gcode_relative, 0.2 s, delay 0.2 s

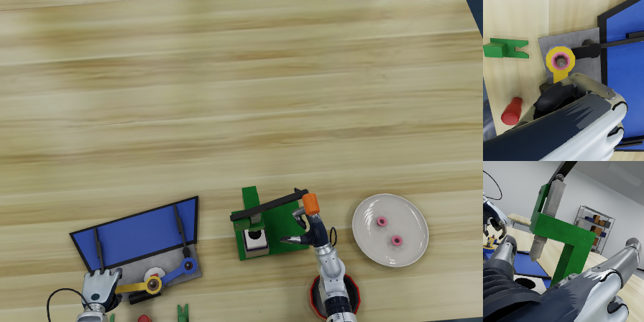R 335 -50 172, 18 94 28, 90 -27 34, 92, tips 24 40 136, 26 154 125, -1 78 86, -15 79 84, -29 84 78. L 216 345 79, 8 -10 -99, 99 8 7, 33, tips -6 76 134, -9 123 133, 4 82 83, 18 84 81, 32 88 73. Camera 71 45 1030, 43 0 -90, -5 -100 -2

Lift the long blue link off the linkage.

T2 G91 G1 X-1.0 Y-0.9 Z-4.0 A0.1 B0.2 C0.0 S31.3
